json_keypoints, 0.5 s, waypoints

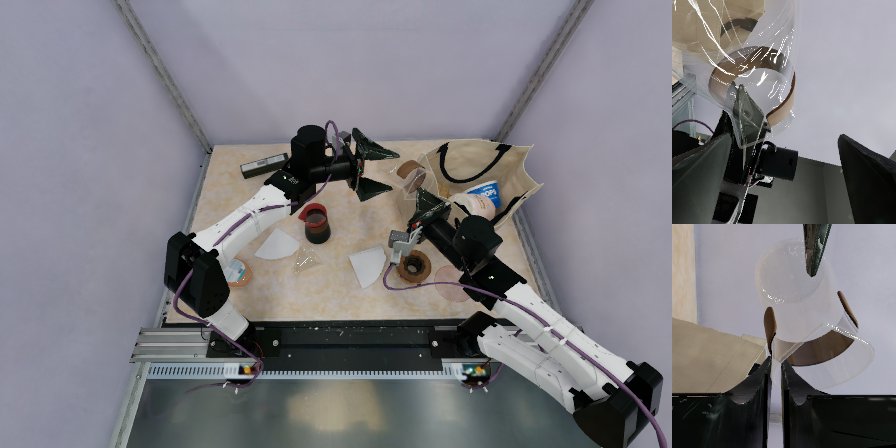R 298 -158 289, 84 54 -9, 4 10 99, 7. L 321 -79 348, 26 -96 -13, 23 -7 97, 86. Camera -106 20 854, 50 3 -87, 1 -100 -3
{"right": {"points": [197.4, -222.4, 299.5, 297.3, -158.9, 275.8, 298.4, -156.3, 302.2]}, "left": {"points": [290.2, 35.9, 364.3, 333.2, -82.9, 399.7, 308.8, -75.1, 297.0]}}

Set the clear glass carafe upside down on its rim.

{"right": {"points": [197.5, -223.3, 298.9, 297.3, -159.6, 277.1, 298.3, -157.5, 296.9]}, "left": {"points": [287.4, 25.0, 341.1, 333.7, -92.3, 378.2, 303.4, -87.7, 275.4]}}
